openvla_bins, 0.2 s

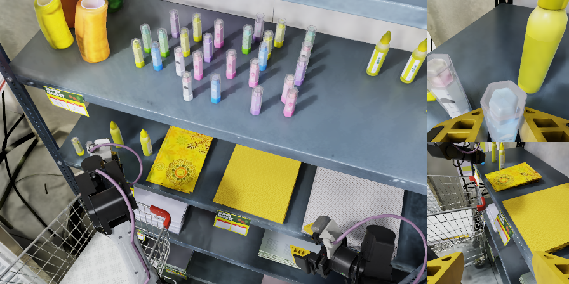R 205 226 980, -73 -29 62, 63 -63 45, 55. L -327 42 1295, -16 -54 83, 98 -14 10, 23. Camera 1124, 0 -57 -82

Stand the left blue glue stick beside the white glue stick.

128 128 128 128 128 128 151 128 128 128 128 128 128 34
